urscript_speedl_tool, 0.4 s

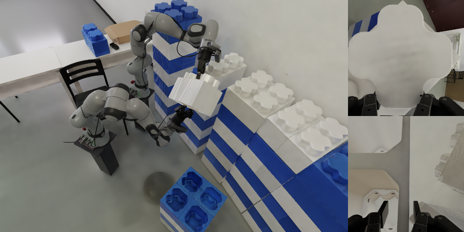R 156 916 848, 54 -81 22, 83 56 3, 44. L 181 708 865, -22 60 -77, -28 -79 -54, 54. Camera 1866, 4 77 63, 100 -5 0

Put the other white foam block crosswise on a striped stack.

speedl(in_tool([0.000, 0.000, 0.000, 0.00, 0.00, 0.00]), a=5) # right
rq_move(127) # right
speedl(in_tool([0.000, -0.001, 0.001, 0.00, 0.00, 0.00]), a=5) # left
rq_move(213) # left
